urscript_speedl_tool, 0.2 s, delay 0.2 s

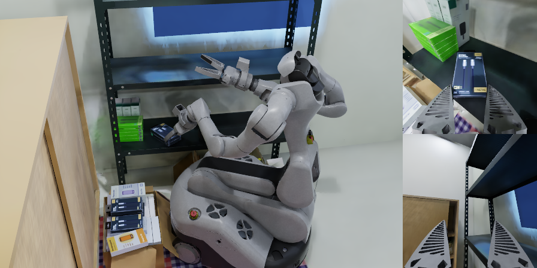R -5 796 1719, -93 -34 17, 18 0 98, 118. L -149 1271 1839, -43 77 46, 73 0 69, 88. Camera 1710, 0 56 83, 100 0 0

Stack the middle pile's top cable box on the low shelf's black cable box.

speedl(in_tool([0.000, 0.000, 0.000, 0.00, 0.00, 0.00]), a=5) # right
rq_move(1) # right
speedl(in_tool([0.001, 0.002, 0.001, 0.03, 0.01, -0.02]), a=5) # left
rq_move(18) # left
